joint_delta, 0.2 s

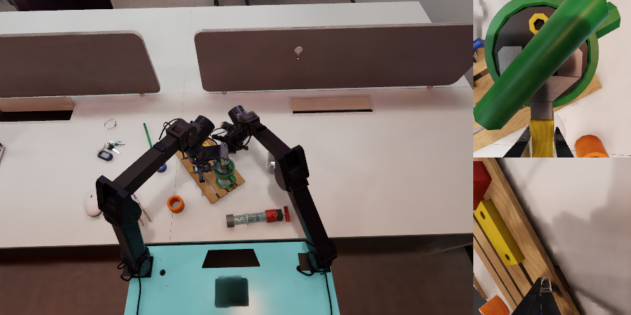R joints 28 143 127 -58 -34 30, 429 35 24, -11 60 -79, 0 -80 -60, 0. L joints -34 106 98 -74 5 50, 304 79 134, 1 -17 -99, -100 -9 0, 18. Camera -112 -27 968, 48 0 -88, -3 -100 -1

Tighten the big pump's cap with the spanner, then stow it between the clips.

R502506499497509501500 L514538552471511633482
